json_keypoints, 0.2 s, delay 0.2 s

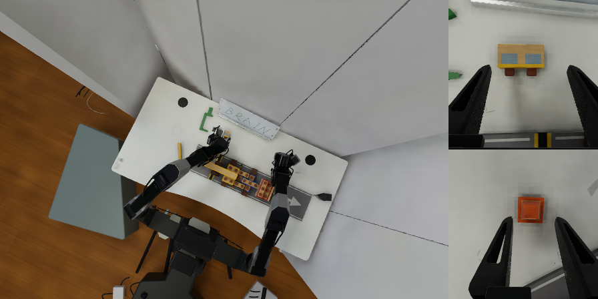R 522 -277 61, 42 -25 -87, -50 -87 1, 45. L 520 90 91, 68 -6 -73, 0 -100 8, 78. Camera 330 -4 1430, 10 4 -99, 41 -91 0
{"right": {"points": [471.6, -246.9, 165.5, 538.7, -248.8, 60.9, 506.1, -305.0, 61.2]}, "left": {"points": [438.0, 97.2, 178.1, 520.2, 41.6, 94.8, 520.0, 139.1, 86.9]}}

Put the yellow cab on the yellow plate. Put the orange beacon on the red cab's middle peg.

{"right": {"points": [471.7, -246.9, 165.9, 539.0, -248.4, 61.3, 506.0, -305.4, 61.6]}, "left": {"points": [444.5, 95.1, 155.7, 528.4, 44.6, 70.8, 527.7, 142.8, 68.4]}}
